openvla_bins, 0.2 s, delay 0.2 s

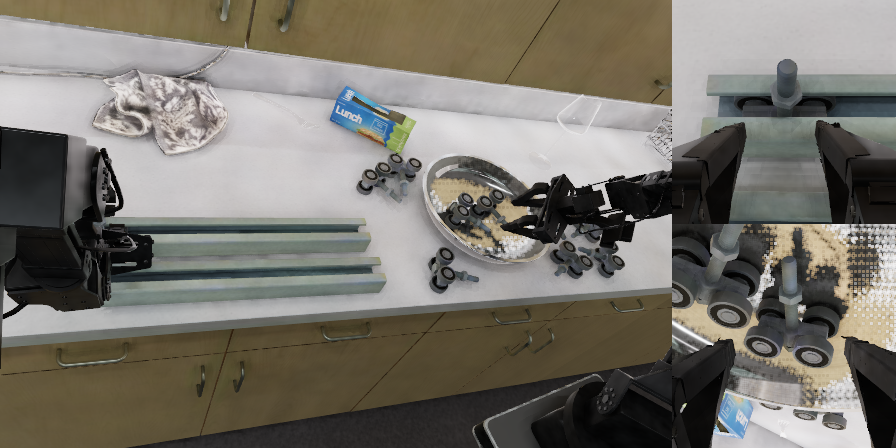R 363 -18 998, -56 18 81, -47 74 -49, 64. L -351 15 707, -36 -29 89, 92 1 38, 40. Camera 710, 30 -61 -73

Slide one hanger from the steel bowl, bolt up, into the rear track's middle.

127 128 128 128 128 128 254 128 128 128 128 128 128 156
